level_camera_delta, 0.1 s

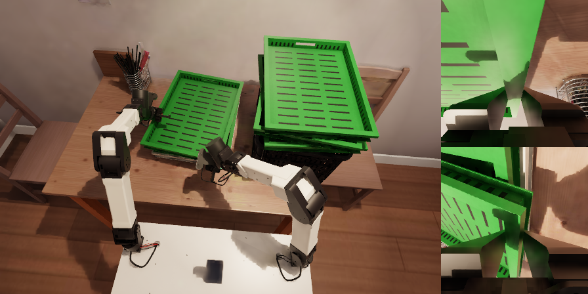R -27 880 512, -35 77 53, -21 49 -85, 20. L -271 889 749, 16 77 62, -97 1 25, 16. Camera 1004, 1 84 54, 100 -2 0

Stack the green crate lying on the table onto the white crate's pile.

R514491511502497500480 L504491503501495501484
